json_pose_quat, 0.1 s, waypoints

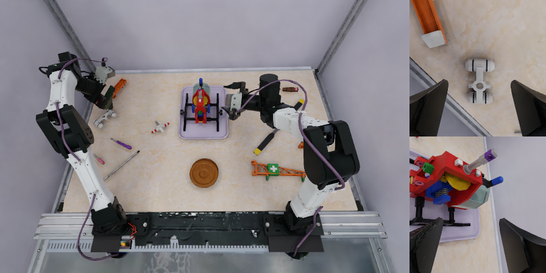R 440 -77 175, 36 90 -24, 68 -7 73, 78. L 493 440 100, 40 -28 -87, -63 -77 -4, 85. Camera -114 -18 855, 49 2 -87, 0 -100 -2
{"right": {"position": [0.440, -0.077, 0.175], "rotation": [0.106, -0.411, -0.673, -0.606], "gripper": 0.078}, "left": {"position": [0.493, 0.440, 0.100], "rotation": [0.065, 0.910, -0.331, 0.241], "gripper": 0.085}}

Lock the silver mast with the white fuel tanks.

{"right": {"position": [0.440, -0.078, 0.176], "rotation": [0.106, -0.416, -0.671, -0.605]}, "left": {"position": [0.487, 0.442, 0.084], "rotation": [0.086, 0.909, -0.332, 0.237]}}
